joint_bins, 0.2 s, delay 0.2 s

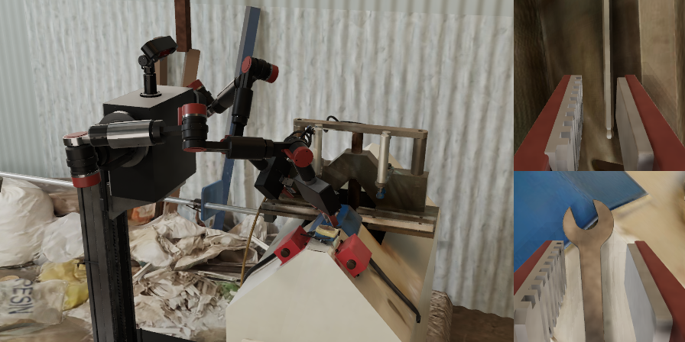R joints 7 101 -28 -30 125 54 -13, 601 -27 93, 32 36 -87, 75 -67 0, 23. L joints -40 110 46 -110 -105 69 -89, 392 253 44, 39 57 -72, -13 -74 -66, 13. Camera 946 -1614 836, -32 88 -34, 94 34 0

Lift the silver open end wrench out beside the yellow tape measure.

126 129 129 132 129 130 125 0 125 137 109 158 111 142 137 46
